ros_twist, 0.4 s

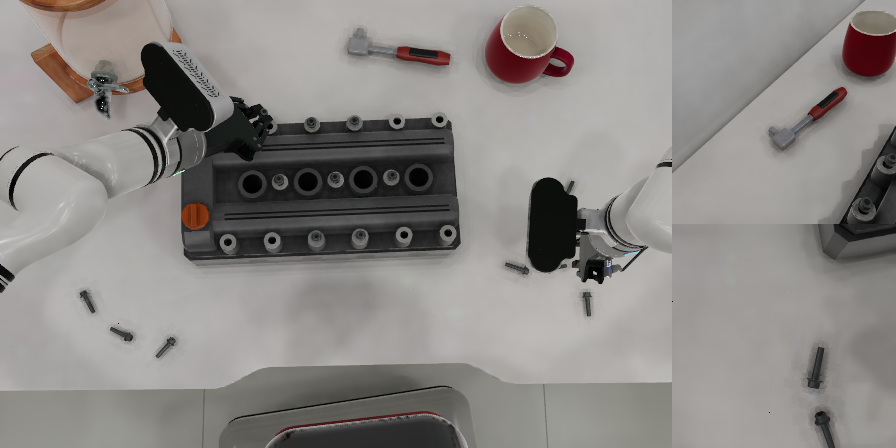R 271 -319 66, -2 -8 -100, 98 -21 0, 22. L 468 77 143, 41 -51 -75, -82 -56 -7, 12. Camera 160 12 972, 20 -2 -98, -10 -99 0

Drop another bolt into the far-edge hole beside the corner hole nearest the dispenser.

right_twist: {linear: {x: -0.012, y: -0.010, z: -0.028}, angular: {x: -0.33, y: 0.05, z: 0.23}}
right_gripper: {position: 0.023}
left_twist: {linear: {x: 0.006, y: -0.007, z: -0.029}, angular: {x: -0.34, y: -0.15, z: 0.12}}
left_gripper: {position: 0.000}
